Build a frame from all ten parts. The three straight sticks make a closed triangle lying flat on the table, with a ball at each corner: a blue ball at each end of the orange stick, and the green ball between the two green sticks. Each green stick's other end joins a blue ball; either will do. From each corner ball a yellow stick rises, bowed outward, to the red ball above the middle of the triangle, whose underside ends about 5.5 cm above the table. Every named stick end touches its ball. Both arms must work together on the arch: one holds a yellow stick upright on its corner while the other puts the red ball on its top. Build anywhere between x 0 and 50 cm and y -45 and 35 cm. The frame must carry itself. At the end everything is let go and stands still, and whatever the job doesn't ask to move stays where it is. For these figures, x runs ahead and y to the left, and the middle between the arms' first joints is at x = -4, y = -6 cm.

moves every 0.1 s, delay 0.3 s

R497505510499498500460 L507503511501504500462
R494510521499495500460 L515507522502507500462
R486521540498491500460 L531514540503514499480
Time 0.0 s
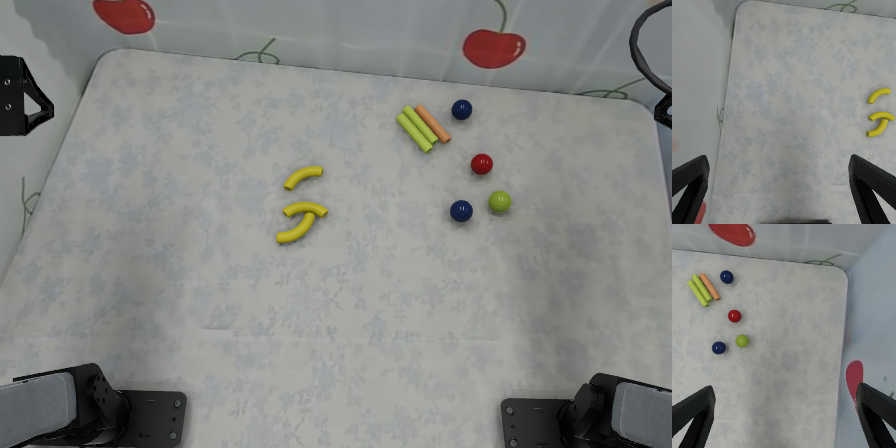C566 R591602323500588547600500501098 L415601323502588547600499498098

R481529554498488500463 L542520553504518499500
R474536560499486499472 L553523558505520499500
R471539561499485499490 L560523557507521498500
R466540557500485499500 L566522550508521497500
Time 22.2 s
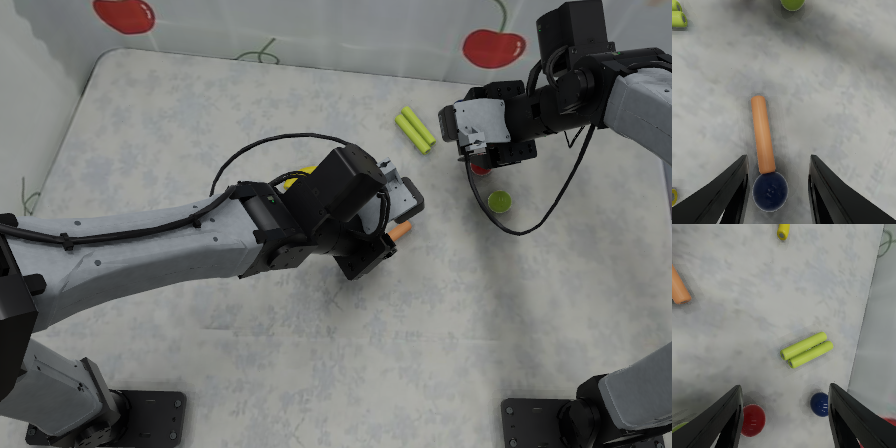C566 R545650349449581527483460590060 L516660312553581527553493415043

R505534544473543507500 L492505506501493504500
R504530533478536506500 L494504504501494503500
R503524526483530504500 L494504504501495503500
R502514514489520503500 L495504502501496503500
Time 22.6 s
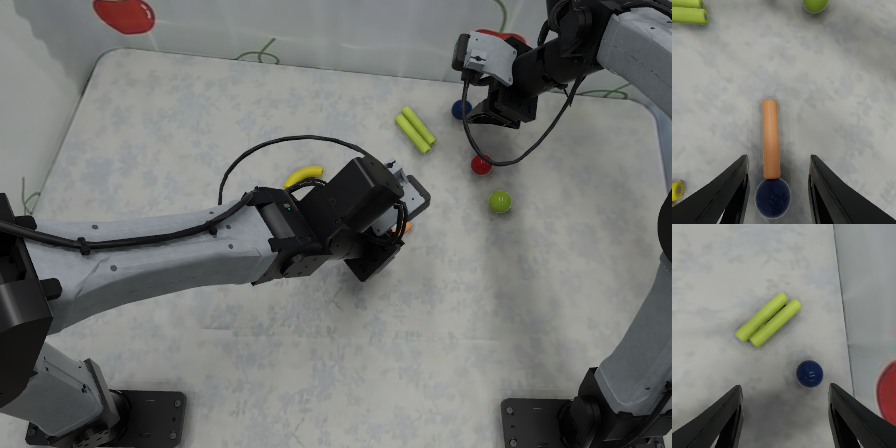C566 R551656369454585526528486595060 L517660314547581534560498420043

R501508507493512502500 L496503501501497502500
R500505502495506501500 L498502500
R499504502496503501500
R499504502497502501500
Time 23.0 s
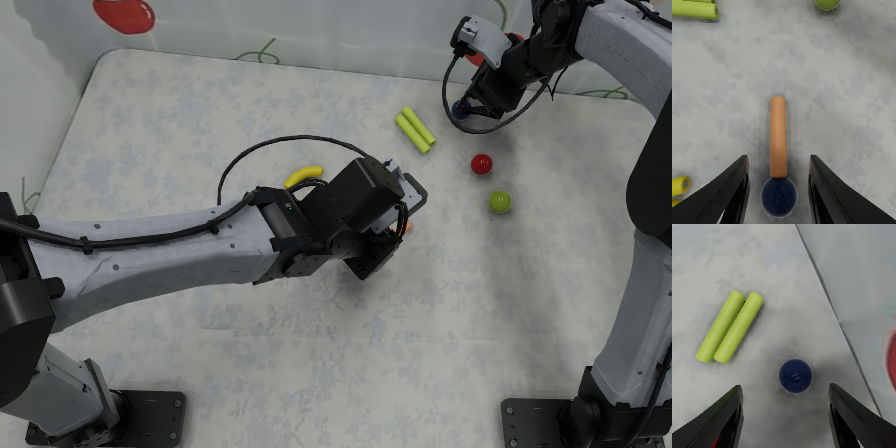C566 R552661374458587526550498587060 L515661315544582537564500423043

R499505501497501501500 L500501498
R499507500497501501500 L500501498
R499505499
hold
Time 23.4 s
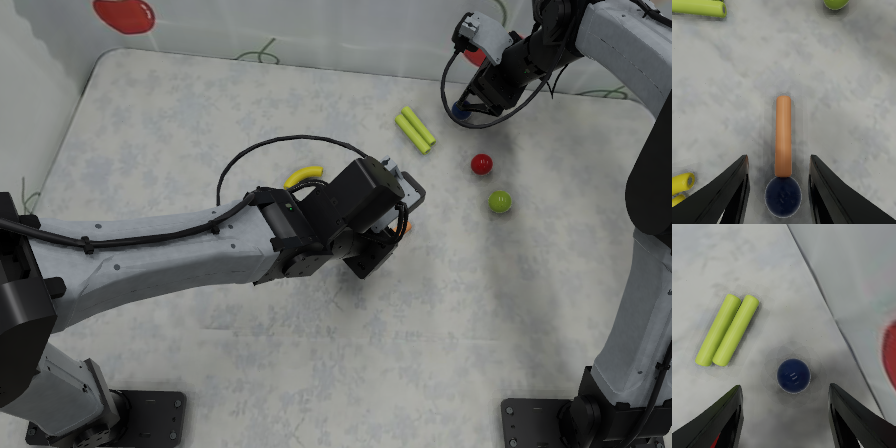C566 R552660375459587526552499585060 L515661316543582538565501424043

R499498500
R499498501
R499498501
R499498500
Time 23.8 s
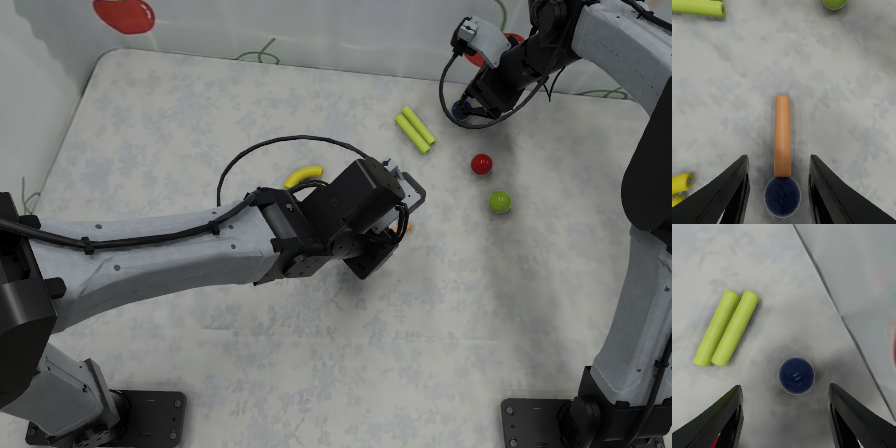C566 R552662375459588524553502585060 L515661316543582538565501424043

hold
hold
hold
hold
hold
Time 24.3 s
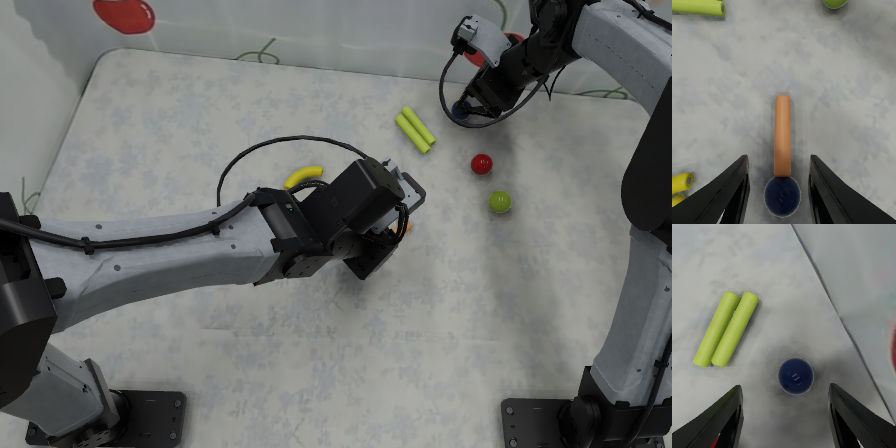C566 R552662375459588524553502585060 L515662315543582538565501424043

hold
R501509504 L505508502498501502500
R502518508501502500500 L508518504496501505500
R502527510 L510527506494501507500
R502534509 L511529507494501506500
R502535505 L508524506496500504500
R502531502 L506520504
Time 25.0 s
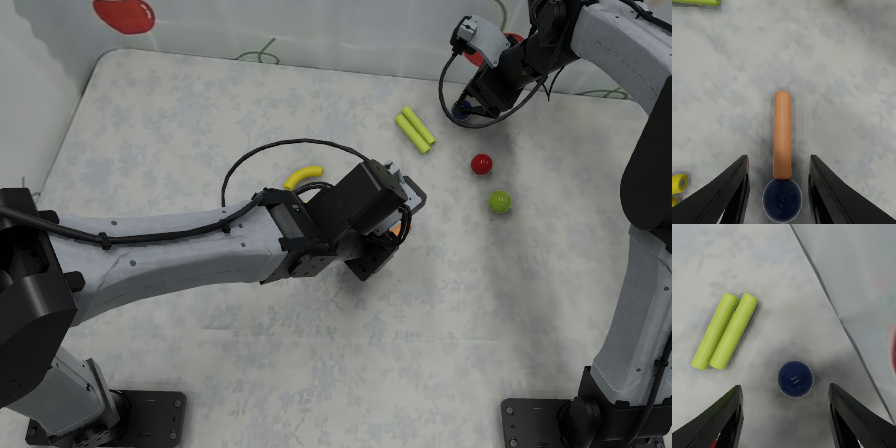C566 R552664376458587525553501585060 L516667316539585535565501424043

R502524502 L506513505
R502520503 L508509506
R501515503 L507504506
R502513501 L505502505
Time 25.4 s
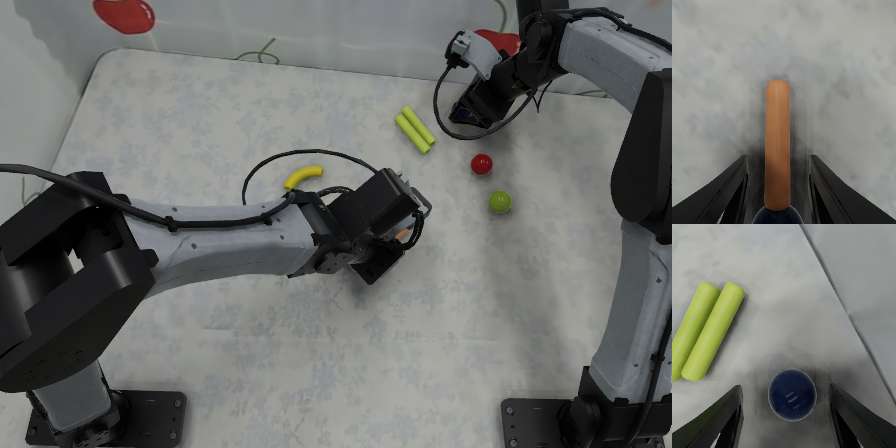C566 R552672377458587524553502585060 L517676316535588531564501423043

R502511499 L504500504
R502510499 L503500503
R502510498 L503500503
R502510498 L502501503
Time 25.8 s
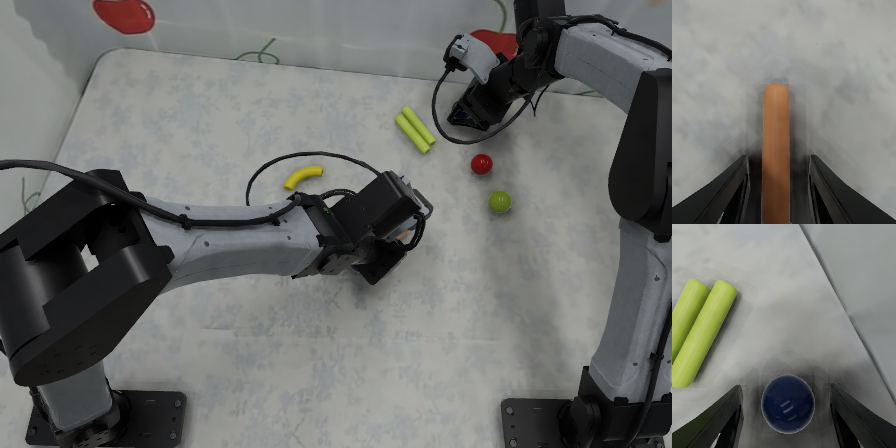C566 R552673378458587526553501585060 L518677317536588532564501423043

R502509498 L502500502
R502506499 L502499503
R501502500 L502498503
L502498502
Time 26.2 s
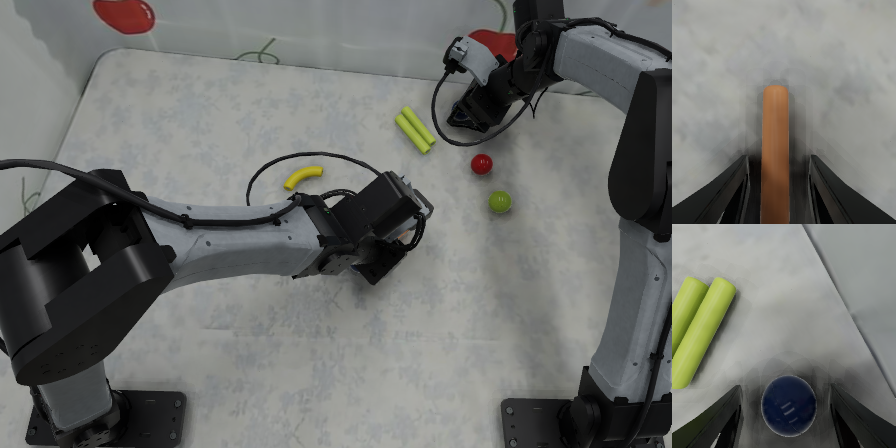C566 R552675377458587525553501585060 L518677317536588531564501423043

L500499502
hold
hold
hold
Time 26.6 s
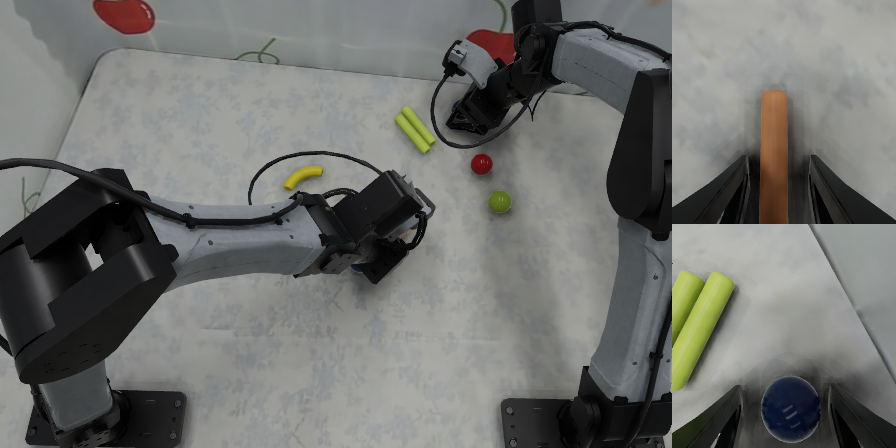C566 R552676377458587525554501584060 L518677317537588532564501423043

hold
R501500500500501499460 L500500500500501500460
R501500500500501499460 L500500500500501500460
R501499500500500499460 L500500500500501500480
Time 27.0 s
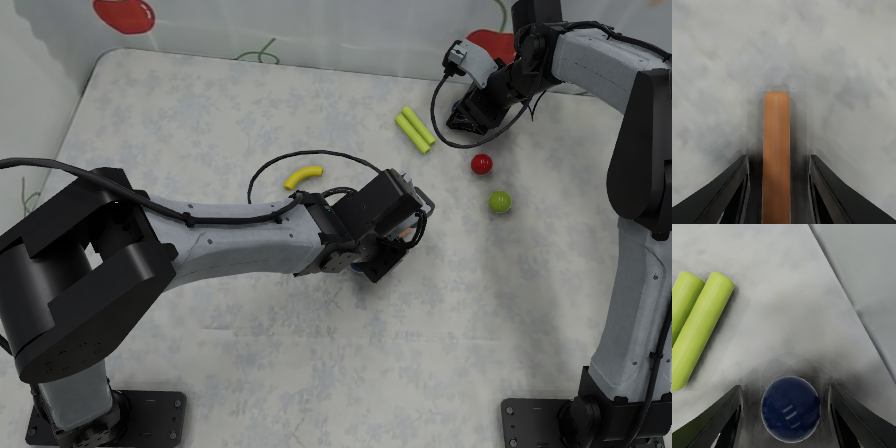C566 R552676377458587525554501584060 L518677317536588532565501424043

R501499500500500499467 L500500500501500500485
R501499500500500499467 L500500500501500500485
R501499500500500499467 L500500500500500500485
hold
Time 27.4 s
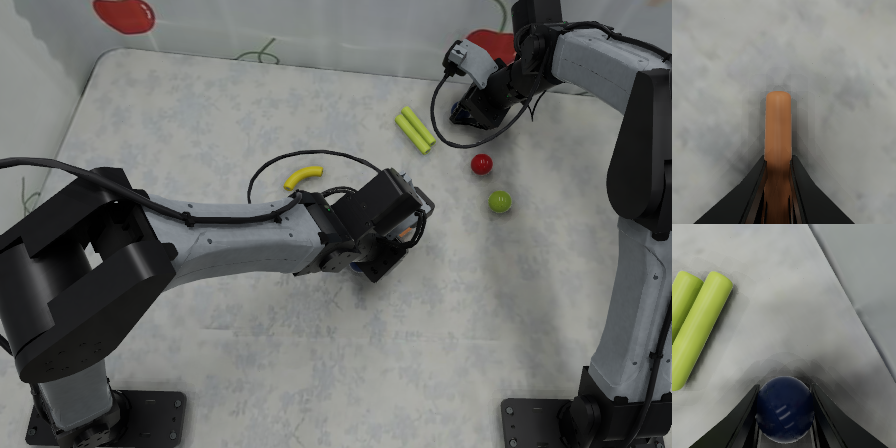C566 R552676377458587525554502584035 L518677317537588531564501423016

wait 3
R500472503503500500490 L500497500
R500445507506500500490 L500494500
R491443485502490501490 L500489500
R482445464498479502490 L500483500
R473464435493467505490 L500478500502500501490
R465483417487458508490 L500474499504500501490
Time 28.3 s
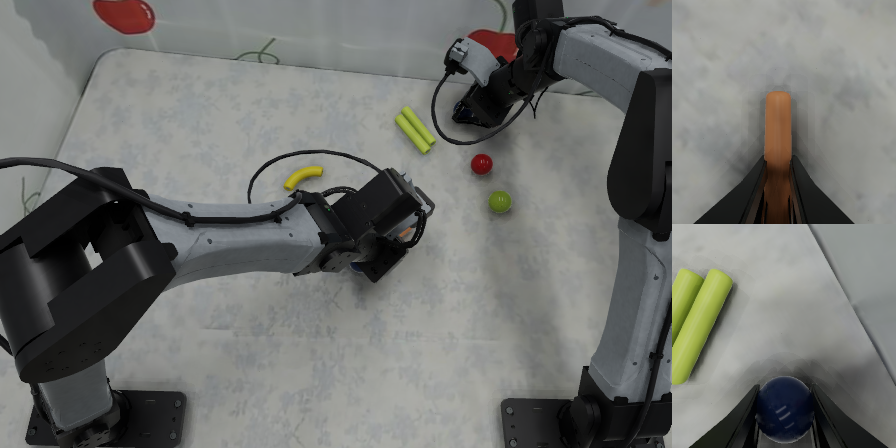C566 R553671377460588525554501584035 L518677317536588531564501423016

R461491405485454513490 L500475498507501503490
R462490400484453517490 L500476499511501505490
R467486411487460519490 L501480499514502507490
R471482424490467520490 L501483500517502509490
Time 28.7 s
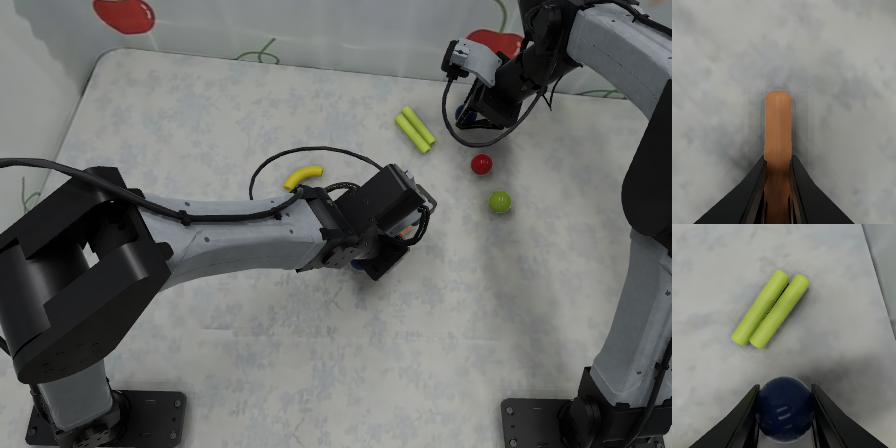C566 R547665359455589503525509596035 L518674318535588532564502423016

R473494446493478517490 L499483502518501510490
R475508461495486513490 L499484504519500510490
R477513474497493510490 L498485504520500510490
R478514483499496509490 L497488504520500511490
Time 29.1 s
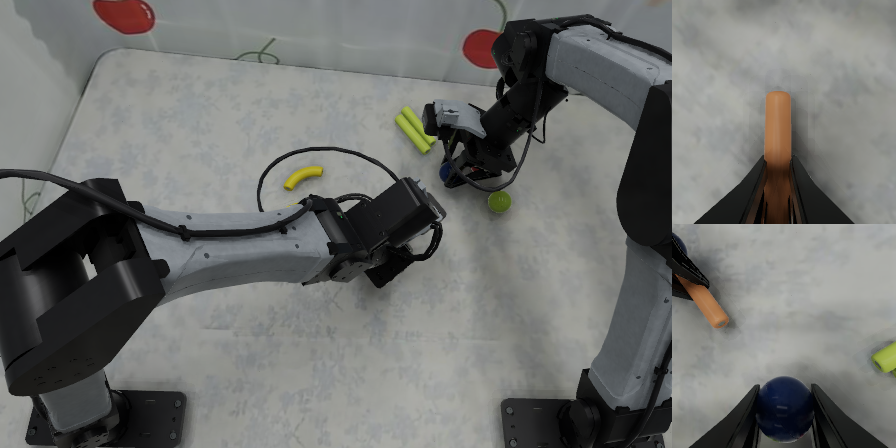C566 R541666338450583476493523597035 L519673316530587539561514422016

R479506491501497508490 L497490504520500511490
R480500494501497508490 L497492505520500511490
R483495496500498507490 L497495505519499510490
R487494495498500507490 L497496504518499510490
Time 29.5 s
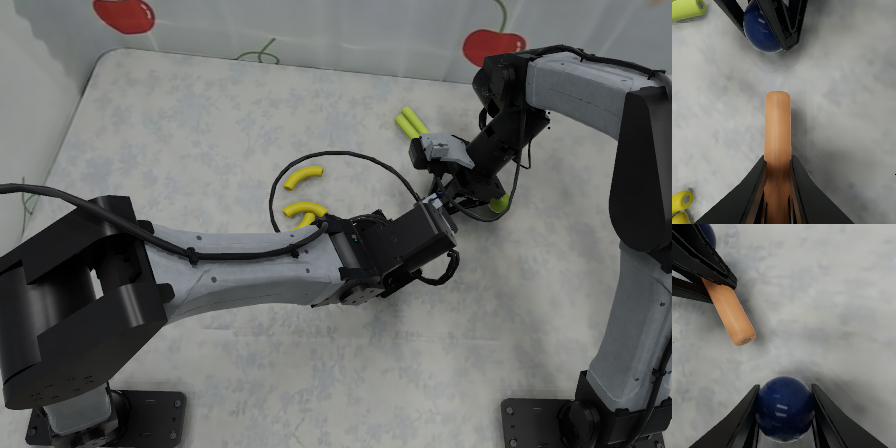C566 R537672329450580468483527595035 L520670315524582552556533424016

R490494495498500507490 L496499504514499508490
R491494495497500506490 L495502505511498506490
R491494495497500506490 L493503508508497504490
R491494494497500506490 L492503508506496503490
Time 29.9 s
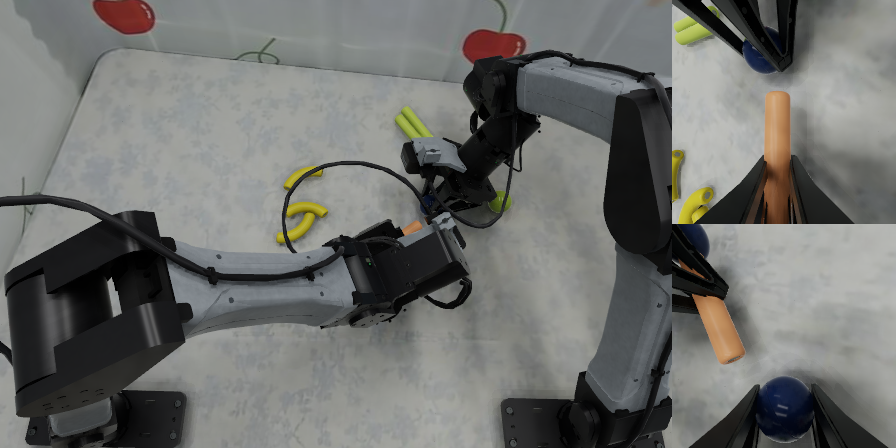C566 R535673329449580469480524595035 L520670315517574565550550429016

R492495494497500505490 L492502506505497502490
R495496495498500504490 L492501504504498502490
R497498495498500502490 L492501503503498502490
R499499496 L492502502503498502490
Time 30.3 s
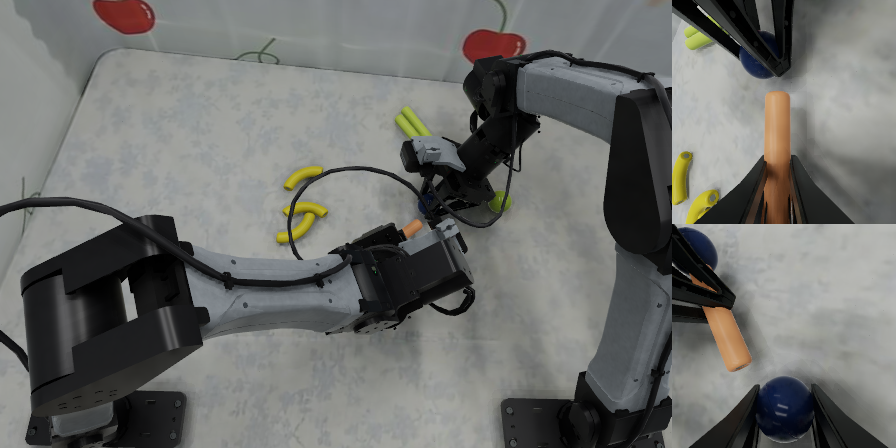C566 R533672329446578469480524595035 L521670316516571568550554432016

R500499497 L492502502502498502490
L491502502502498503490
L492501502502498502490
L495500502
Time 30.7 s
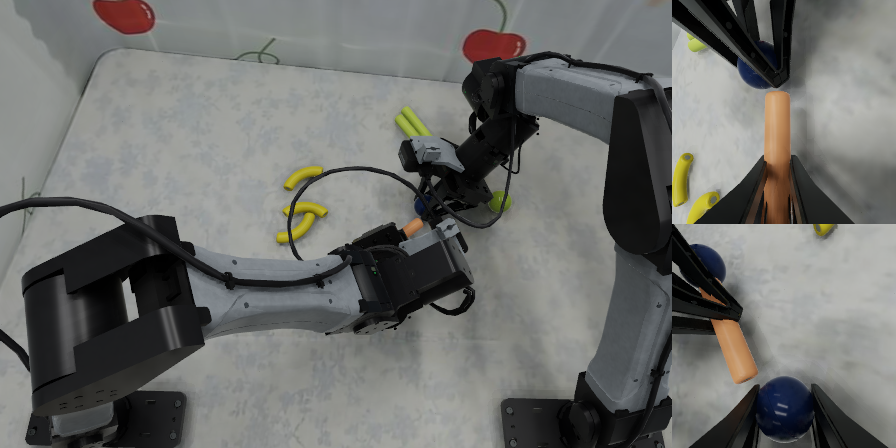C566 R532672328445577468480525595035 L521670317516571569550554432016

L496500501
hold
hold
hold
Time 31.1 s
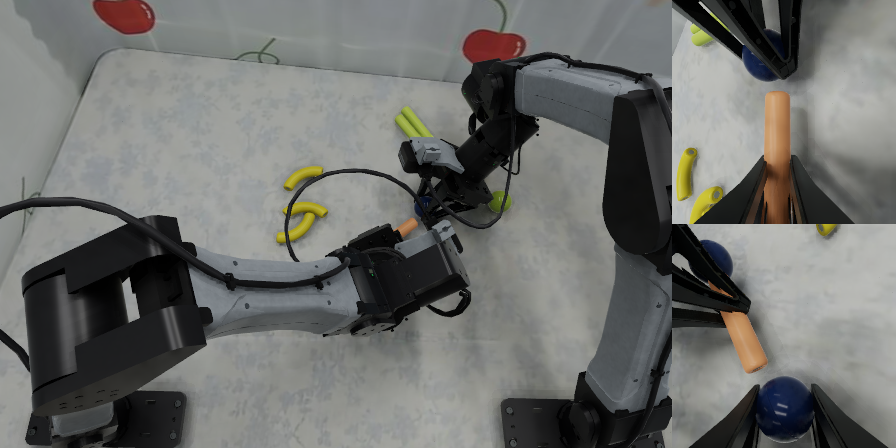C566 R532672328445576467479526594035 L519671317514570570549557434016

R500501500 L499499502
R499503498499499500490 L498499503500499500490
R499503499 L499499503
R499502500 L500498502
R500502500
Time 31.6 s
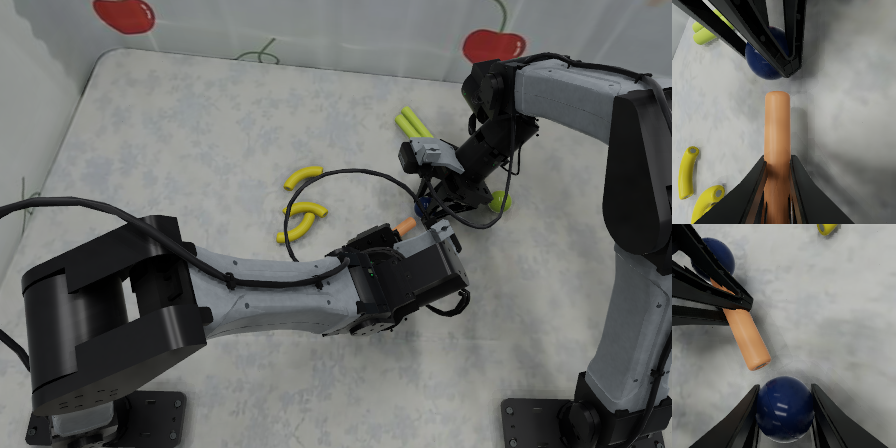C566 R532672327445576467479526594035 L518671318513570571550557435016

R500502501 L501499500
R500502501
R500502501 L502498500
R500502501 L502499500
R500502501 L501499500
R499502501 L501499500
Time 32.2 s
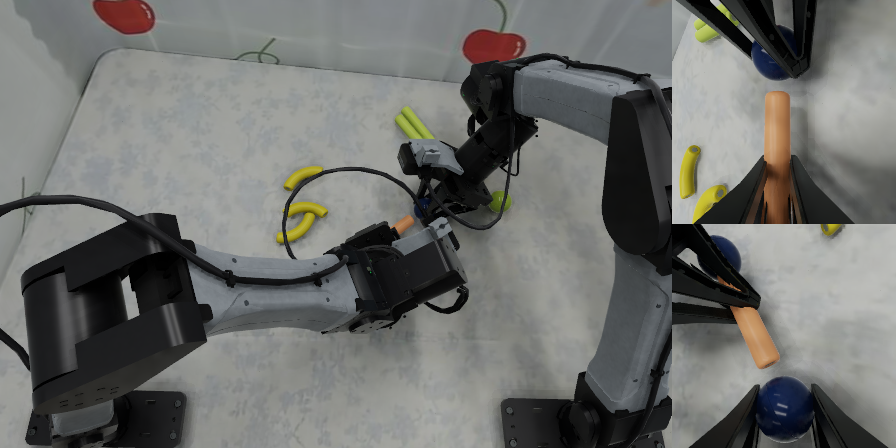C566 R532672327445576466479527594035 L518671318513570571550557435016

R499502502
R499500502
hold
hold
hold
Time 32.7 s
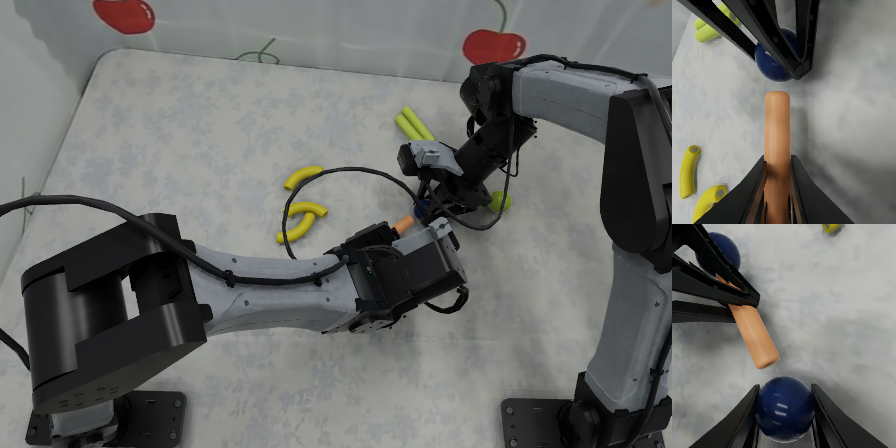C566 R532672327445576466479527594035 L518671318513570571550557435016

hold
L502499500
L502498500
hold
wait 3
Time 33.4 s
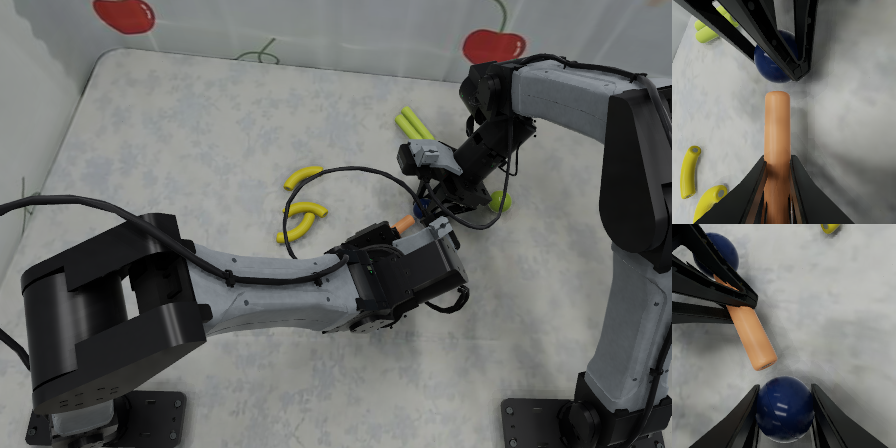C566 R532672327445576466478527594035 L518671318513570571550557435016

R497500498501499500490 L500500500
R494500496501498500490 L500500501
R494500497 L500500501
R497500498
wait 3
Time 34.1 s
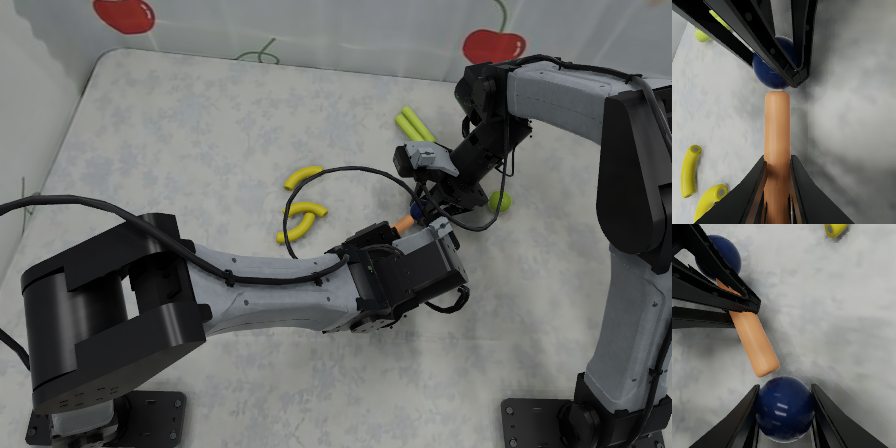C566 R531672326446576465477527594035 L518671318512570571550557435016

hold
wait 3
R500499498
hold
hold
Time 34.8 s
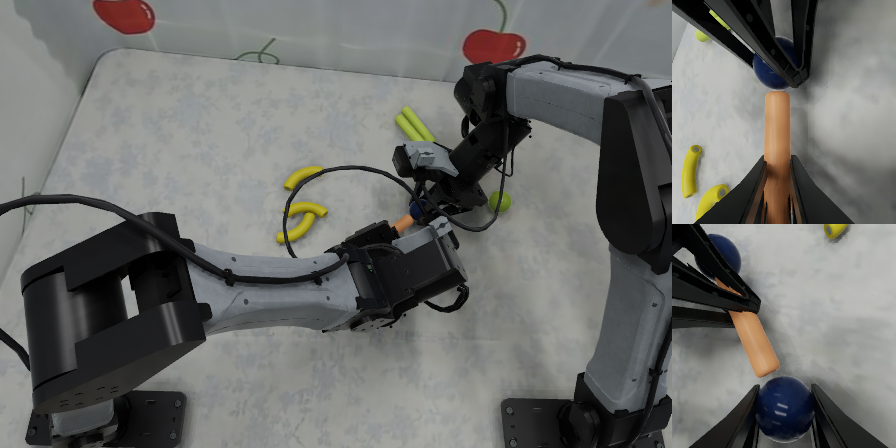C566 R530673327446576465477526594035 L517671318512570571549558435016

hold
hold
hold
hold
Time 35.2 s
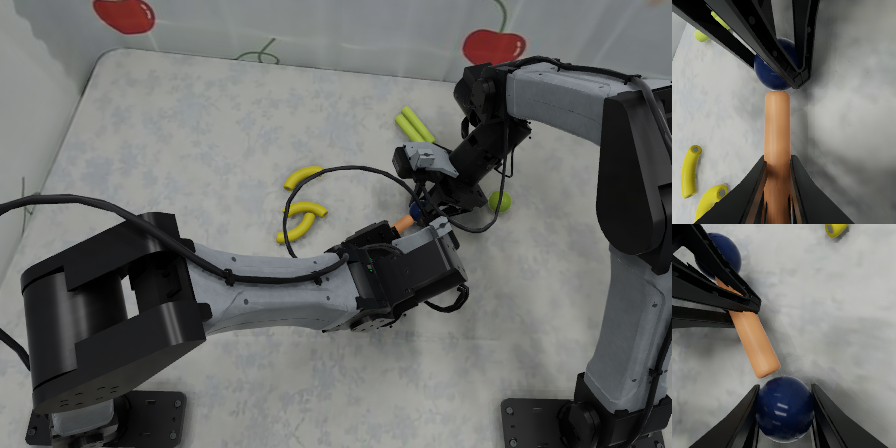C566 R530673326446576465477526594035 L518671318512570570549557435016

hold
hold
hold
R497500497499499500490
R495500496
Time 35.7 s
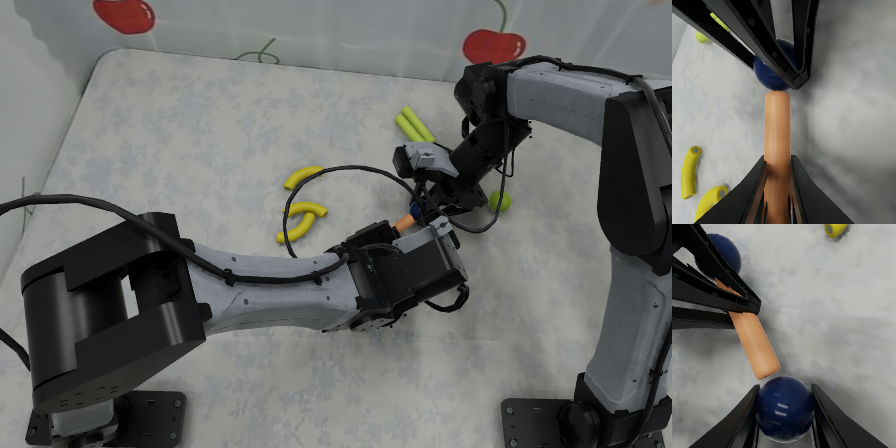C566 R530672327446577466477525594035 L518671318512570571550557435016

R496500496
R498500498
R498500498
R498499498
R501499500
R503500502499501500490
R503500502
R503499501
R503499501
R503499501
R503500501
R503500501
R503499501
R502499501
R502500501
L498501499
L498501499
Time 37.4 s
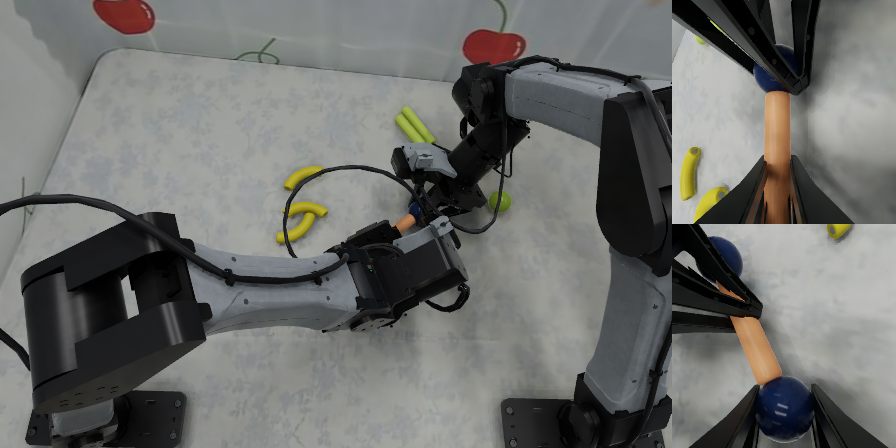C566 R530672326446577465477526594035 L518671318513570571550557435016

L497501499
L497501499
L497501499
L497501499
L497501499
L497501499
L497501499
L497502499
L497501499
L497501499
L498502499
L498502499
L498501499
L498501499
L498501499
R501501501 L498501499
R502501501 L498501499
R502500501 L498501499
hold
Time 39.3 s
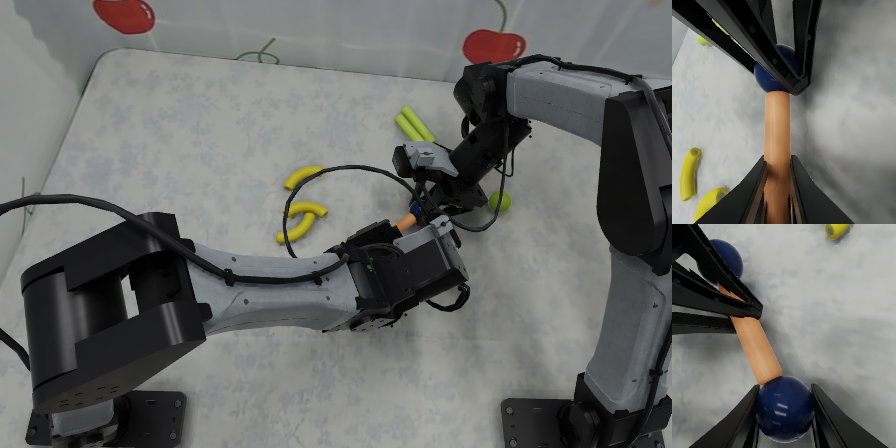C566 R530672326446576465477527594035 L518671318513569571551557435016

hold
hold
R501501502
R501501502
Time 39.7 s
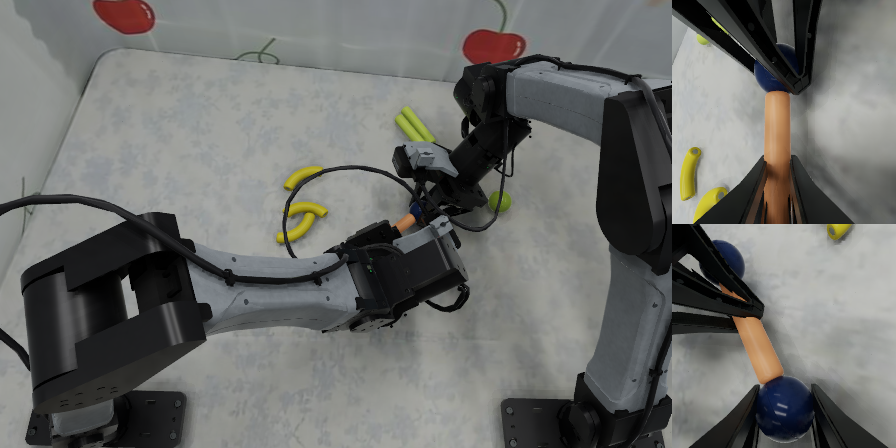C566 R530672326446576464477527593035 L518671318513569571550557435016

R501501502
R501501502
R501501502
R501501502
R501501502
R501501502
R501501502
R501501501
R501501501
R501501501
hold
R501501501
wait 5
R500501501501501500529
R500501501501501500529
R500501501500501500525
R499498498 L506496502
R498498496498501502500 L507495503501500496490
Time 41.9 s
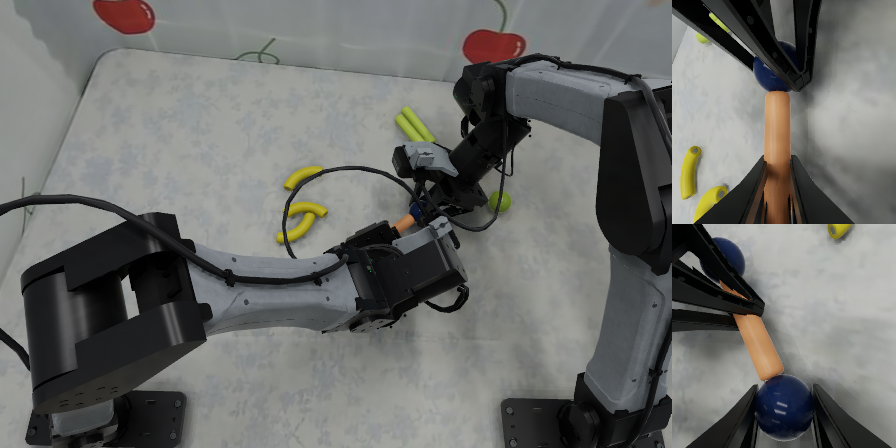C566 R531673327447578466476526594061 L517672318511570570549558435016

R498498496498501502500 L507495503501500496490
R498498496 L507495502501500496490
R498497498 L506496502501500497490
R501487503500501502500 L505496502
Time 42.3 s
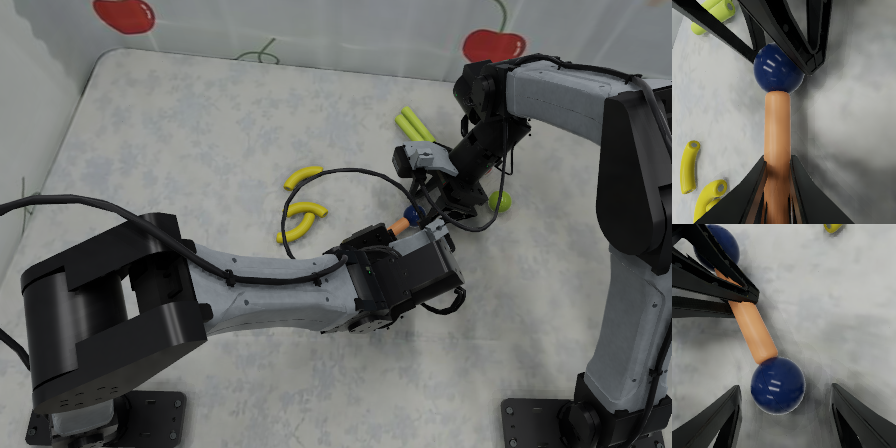C566 R531673327447578466477525594062 L516672318511571570549558434016

R504477508502501502500 L504497501
R508465510 L503497501
R509455512503499502500 L503497501
R509454515503506494500 L503495501
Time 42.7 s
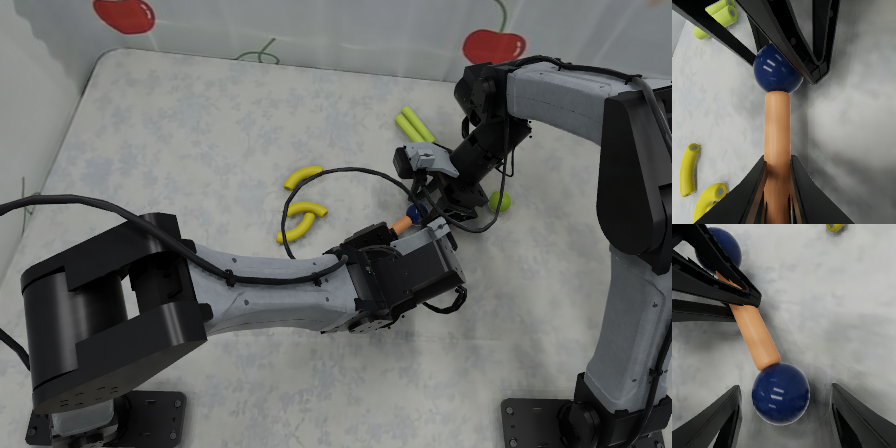C566 R532672327447577465478526594062 L517672318512570571550557435016

R509459518502513487500 L502493500
R507474523502525479500 L501491500499501499490
R506486530502534474500 L499489500498502500490
R503496537504541474500 L499491500495506499490
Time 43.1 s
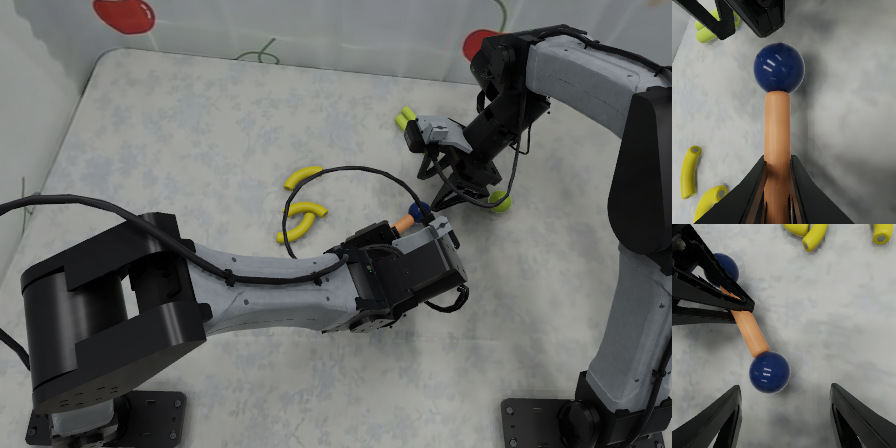C566 R534662333446579472484523596062 L518670318513569571550557435016

R500500546508545476500 L499495501494509498490
R499501553513549481500 L499500501492513498490
R498499558516551484500 L499506499492515498490
R497499557518550490500 L500510497491517499490
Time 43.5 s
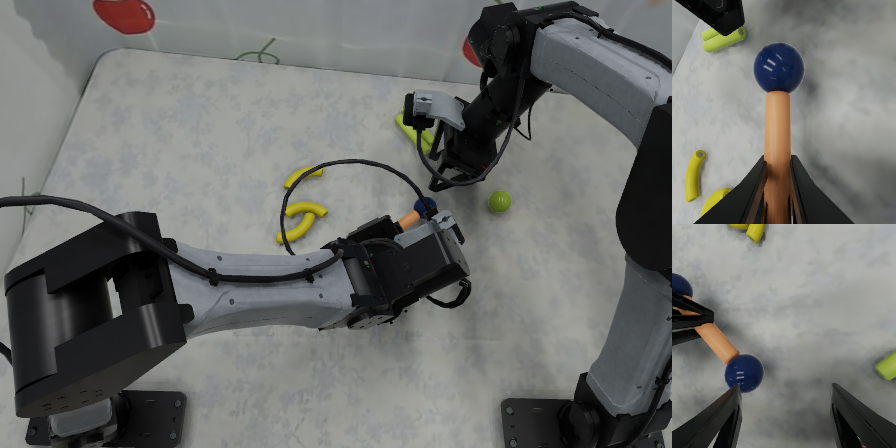C566 R535661340460590485521525595062 L520666319518570569551553432016

R496499556518548493500 L502510496491518498490
R497499546516540496500 L503508496491519498490
R497497540515532498500 L503506495491519497490
R498497529512521499500 L504506495491519497490
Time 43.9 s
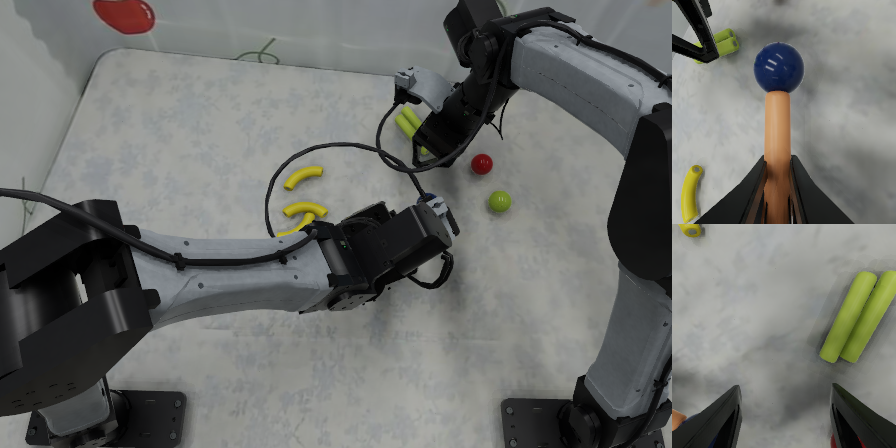C566 R534664352473596509563511577062 L519666320529574560545545423016

R499496521509513499500 L504507494491519497490
R499495517508507499500 L504507493491519498490
R498495514507504499500 L503507493491519498490
R498495513507502499500 L504507492491518498490
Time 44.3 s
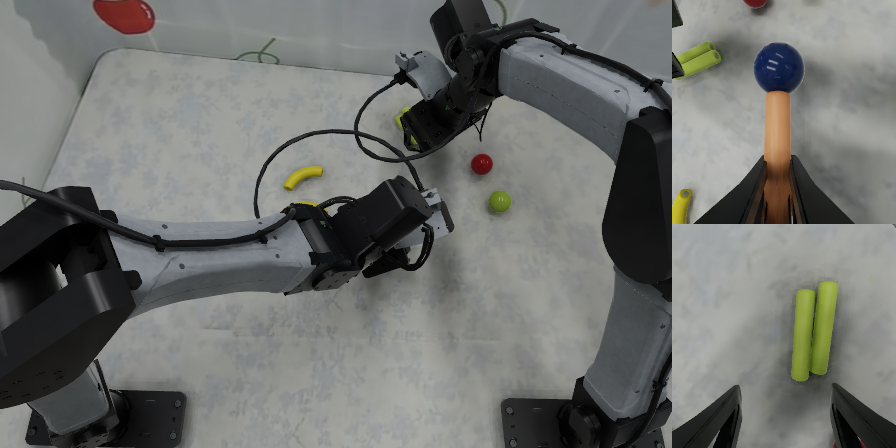C566 R533665358478595522580505559062 L520666321540577549535537414016

R498496511507501499500 L504506493491518498490
R498496509506501499500 L504511493492515498490
R498497506504500499500 L504517493494513499490
R498496504 L503523492495509500490
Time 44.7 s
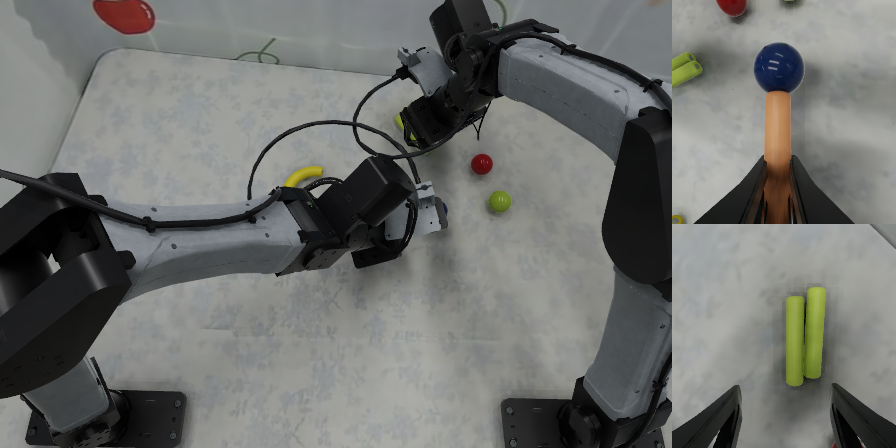C566 R533664360479594526582503557062 L521667322548579537525529407016

R499496503 L502526493496507501490
R500497501 L500525494497505502490
R500497501 L498522494497504502490
R500497501 L497520494497504502490
